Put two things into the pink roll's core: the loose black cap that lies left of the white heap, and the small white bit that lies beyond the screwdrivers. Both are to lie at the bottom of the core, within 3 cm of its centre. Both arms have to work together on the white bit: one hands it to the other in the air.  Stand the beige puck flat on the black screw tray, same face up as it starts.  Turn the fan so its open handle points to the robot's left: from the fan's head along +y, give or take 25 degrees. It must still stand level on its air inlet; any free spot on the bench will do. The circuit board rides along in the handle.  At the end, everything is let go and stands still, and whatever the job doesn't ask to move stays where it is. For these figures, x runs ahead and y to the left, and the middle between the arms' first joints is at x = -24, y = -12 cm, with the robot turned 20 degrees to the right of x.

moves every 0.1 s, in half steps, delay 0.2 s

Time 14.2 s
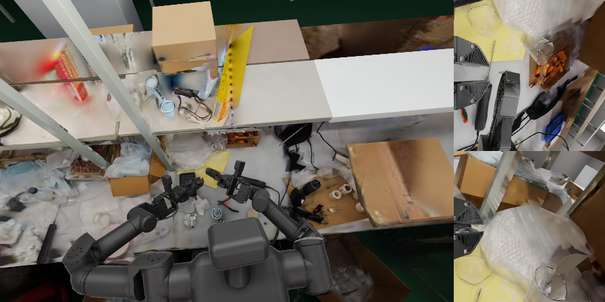C566 R471789351430543558563575521010e579762257 L464788339564542564575448459020e378718238

hold
hold
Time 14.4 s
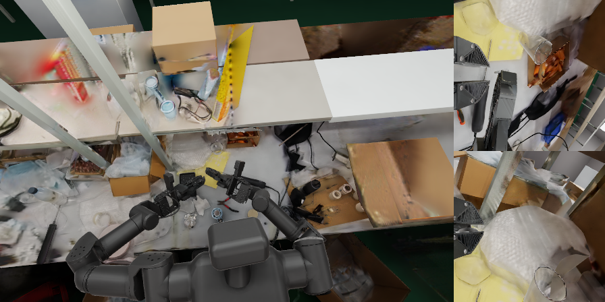C566 R471788351430542558563575521010e579762257 L464788340564542564575449458020e379719239

hold
hold
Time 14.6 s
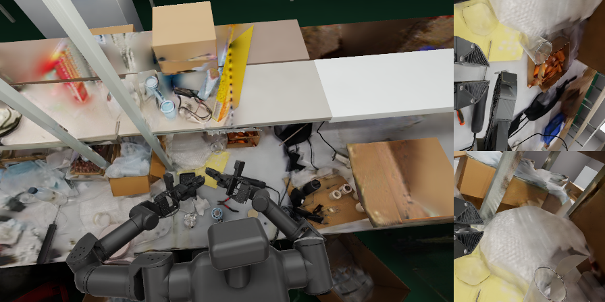C566 R470788351430542558563575521010e579762257 L464788340564542564575449459020e379720238

L507504507
L513508513
L516512522
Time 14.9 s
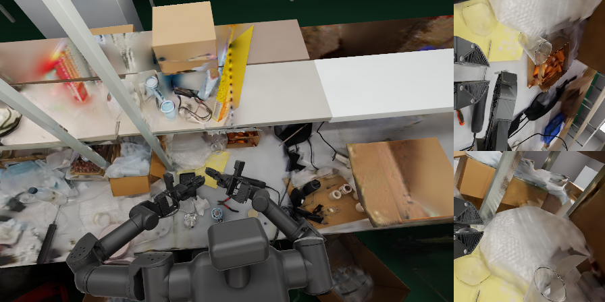C566 R470788351430542558563575521010e579762257 L465788340564542564575449458020e379720238

L517512528
L519512528
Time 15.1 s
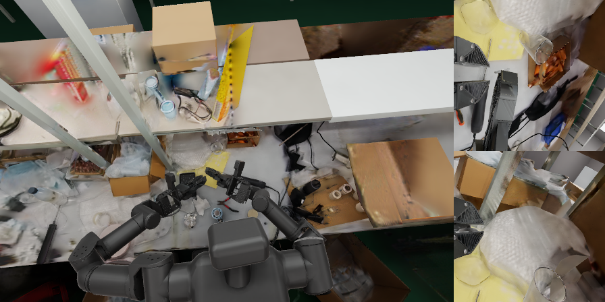C566 R470788351430542558563575521010e579762257 L467790342564542564575448458020e380723240

L518510524
L512508517
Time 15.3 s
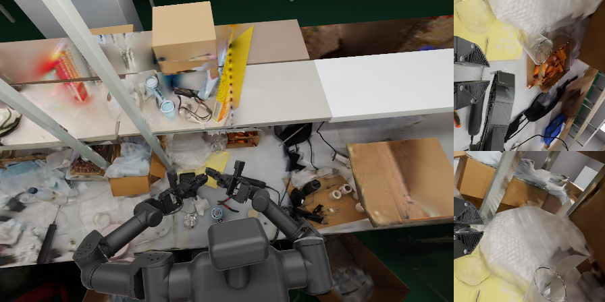C566 R470788351430542558563575521010e579762257 L468791344564542564575448458020e381725241

L507506511
L503502506
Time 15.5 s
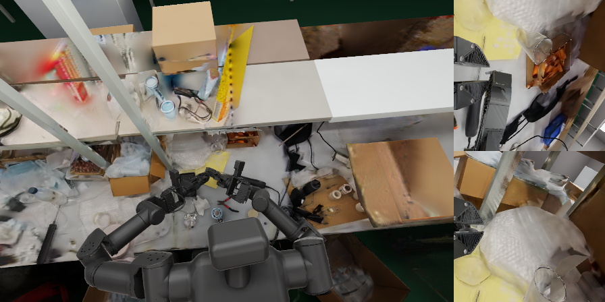C566 R470788351430542558563575521010e579762257 L470792346564542564575448458020e383727243

hold
R498496498
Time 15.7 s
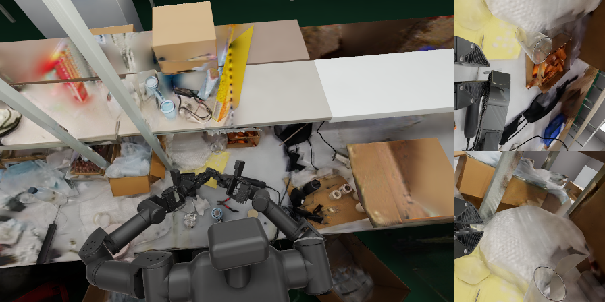C566 R471789352431542558563575521010e579762257 L471792347564542564575448458020e383728244

R498496498
R498498498
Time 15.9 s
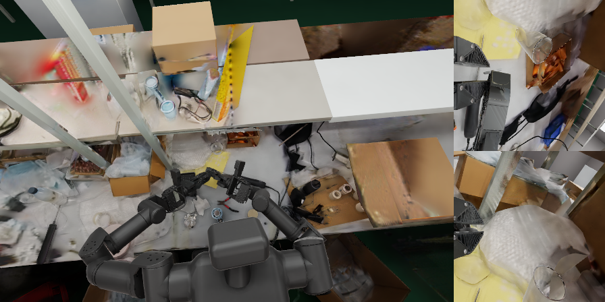C566 R471789352431542558563574521010e579762257 L471792347564542564575449458020e383728244

R496498498
R496498498
R496498498
R498498498 L498502502500500500480
R498498498 L498502502500500500480
R496498496 L496502502500500502487
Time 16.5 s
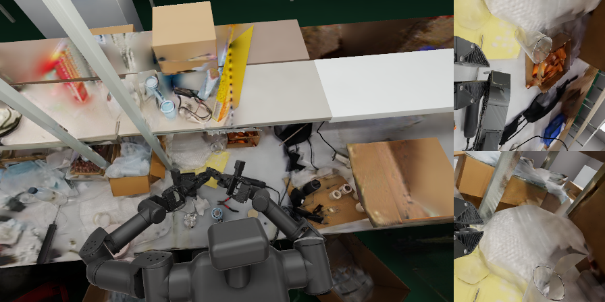C566 R471789352431542558563574521010e579762257 L471792347565542564575448458018e383728244

hold
hold
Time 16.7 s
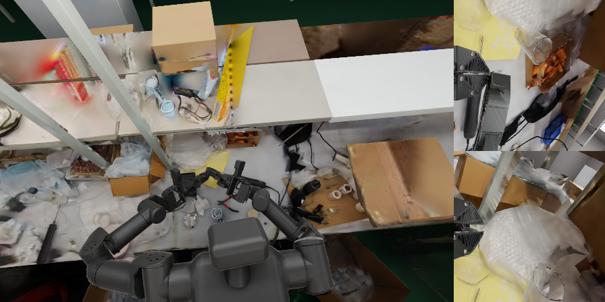C566 R471788352431542558563574521010e579762257 L471793347564542564575449458003e383728244

R496500498
hold
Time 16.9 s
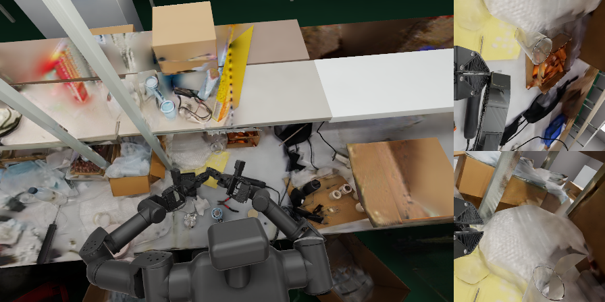C566 R471788352431542558563574521010e579762257 L471792347564542564575449458003e383728244

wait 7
R498500498500500500540
R498500498500500500540
R513492489500500500540 L482498476
R534488485500502498540 L466498455
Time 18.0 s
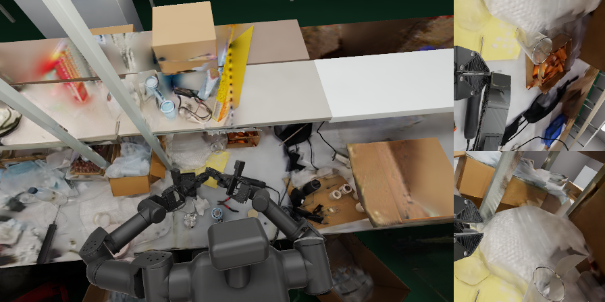C566 R470788351430542558563575522024e579762257 L471792347564542564575449458003e383727244

R555488471502500496531 L433506427495500510498
R568492458502498496521 L416506414490500517498
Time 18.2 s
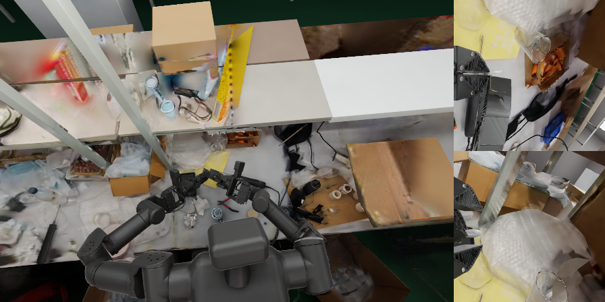C566 R471787349430542557562575522051e580762256 L469791345565542564575449458003e382725242

R568506458509486489509 L394506413485498531498
R560514464516474481500 L386506415480498540498
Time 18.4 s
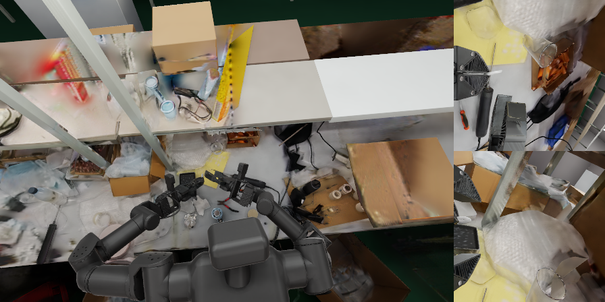C566 R476785345429541557562575523072e585761253 L461792338563546563577452458003e378718237

R566520466520470478500 L381502418480500544498
R574520463522468478500 L381496424482500544498
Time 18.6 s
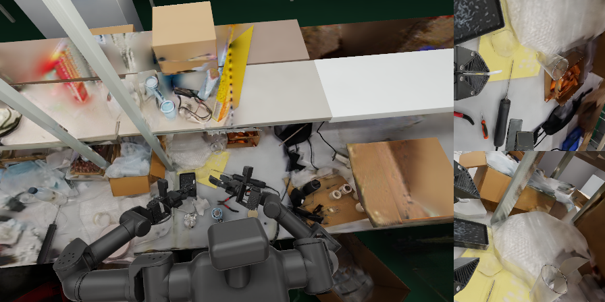C566 R482786339426543551563570533077e595757251 L447793327553560559584461463003e374704231

R578526457520468476500 L382494426482498544498
R579526455520470476500 L383496424482498544498
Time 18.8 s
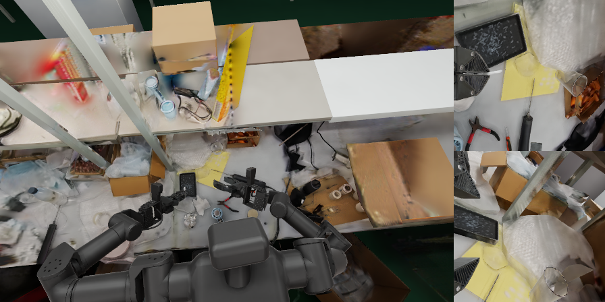C566 R486787336423543547563565543077e602753252 L438794321546569556589470465003e373696228

R575524455520468478500e565438488 L383496424482500544498e515400485
R575526455520468478500e559436488 L381498424482500544498e519406494
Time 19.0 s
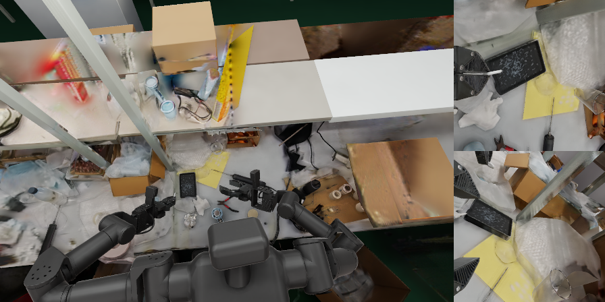C566 R493789330421546541561556555077e610747252 L426794313533579551593482467003e373685225

R576524457520470478500 L383502418480500544498
R575524455520468478500 L383502418480500544498
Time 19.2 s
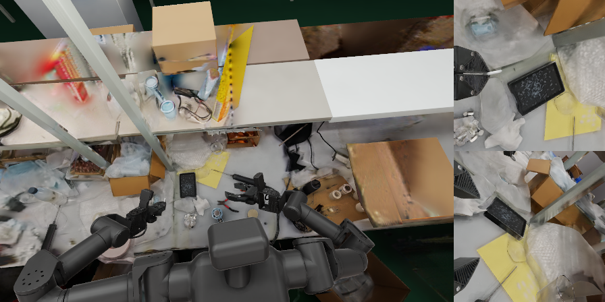C566 R500791325420549534557548567077e616740251 L413793306520586546595496468003e375676223

R573524453520468480500 L381500420480500544498
R573524453520468480500 L381500420480498544498
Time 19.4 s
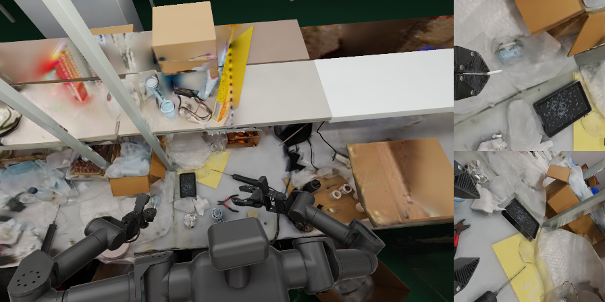C566 R508794318419553527550537579077e623732250 L398793296501592539594512468003e377668222

R573526449520468478500 L387502423477498550498
R573526451520468478500 L392506427475500554498
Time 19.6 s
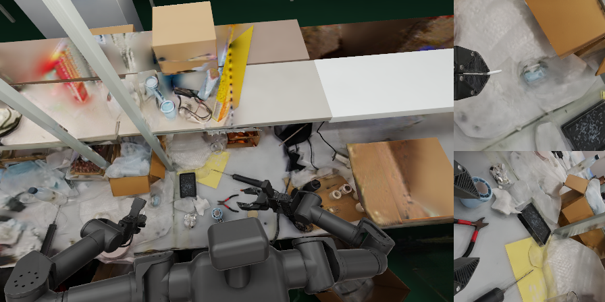C566 R513795315420555523544530585077e626726250 L389793290490594534592522468003e378664222

R571526449518466478500 L400520432485500531498
R573526449518466478500 L394532434495500508498
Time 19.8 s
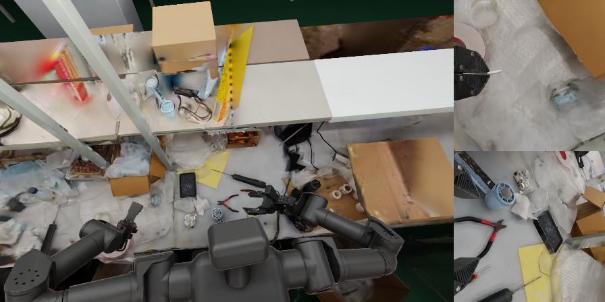C566 R522798308422560516533518593077e631716250 L373793280466591524584541465003e379663224

R565520456518472482500 L392538431
R556520461513476485500 L407542441
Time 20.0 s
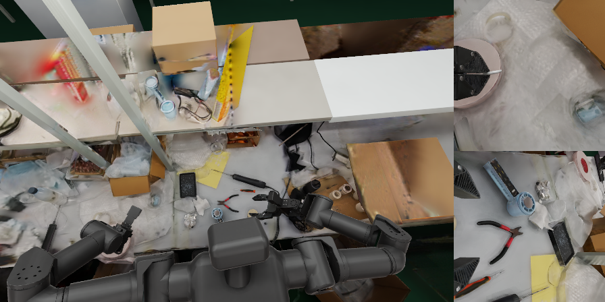C566 R526800304424564512525512596077e632710251 L367796277464590524583542464003e379664224

R541516476509482489500 L440536460
R531512487507488491500 L457526470
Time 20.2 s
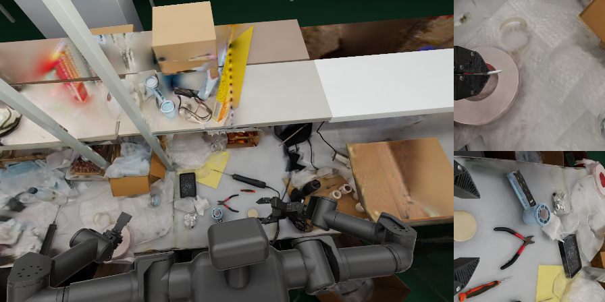C566 R533802298427568507514504599077e634703253 L354800271463590523583543464003e379663224

R516504498505496494500 L479514484
R508502503 L493506491
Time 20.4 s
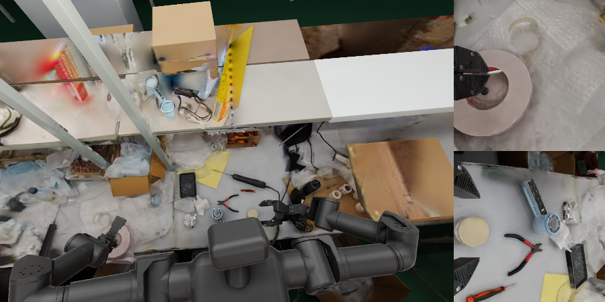C566 R535803297429570506510502599077e634701253 L351802268463590523583543464003e378664224

R504498504 L502502496e501496510
R504500504
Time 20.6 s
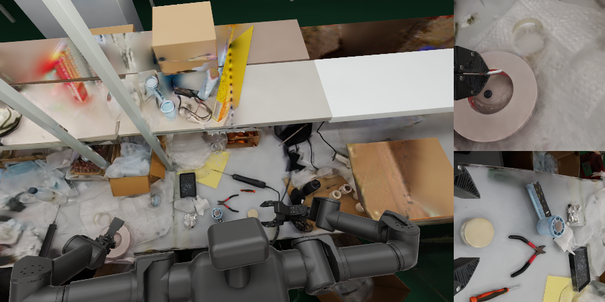C566 R537803296430571505509501600077e634699254 L349803267463590523583543464003e378665224

R504500504
R501500506
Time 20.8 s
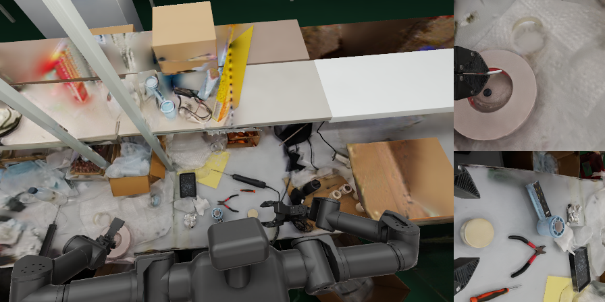C566 R537803296430571505509501600077e634699254 L349803267463590522583543464003e378665224

R502500504
R502500504
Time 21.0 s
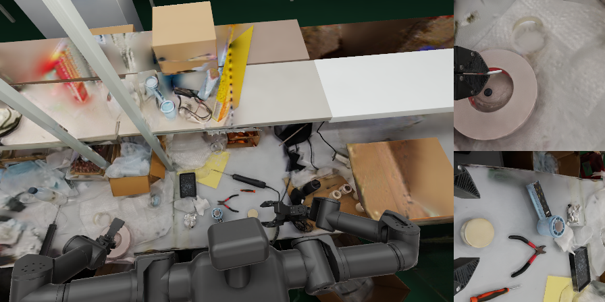C566 R537803296430571506509501600077e634699254 L349803267463590522583543464003e378665225

R502498504
hold
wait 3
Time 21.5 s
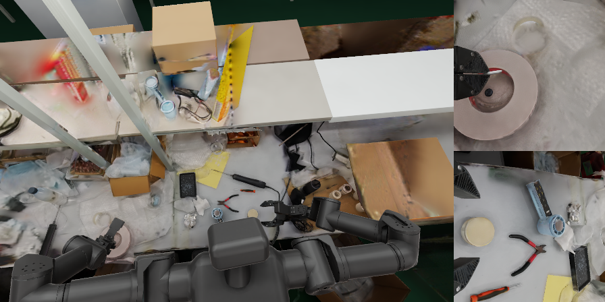C566 R537803296430571506509501600077e634700254 L349803267463590522583543464003e378665225

R496520502 L500514500
R490540501 L502530500
R478558502 L504548500
R470566501 L504554498
